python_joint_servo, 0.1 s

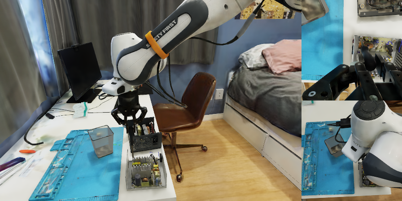R joints -3 24 34 -110 -17 129 -122, 546 293 170, 0 1 -100, -30 -95 -1, 20. Camera -1 456 535, 83 -38 -40, -43 -90 -2
arm.servo_j([-0.060, 0.424, 0.596, -1.916, -0.304, 2.255, -2.138])
arm.gripper.move(0.020)

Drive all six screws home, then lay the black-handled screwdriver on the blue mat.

arm.servo_j([-0.058, 0.421, 0.594, -1.922, -0.304, 2.260, -2.129])
arm.gripper.move(0.000)
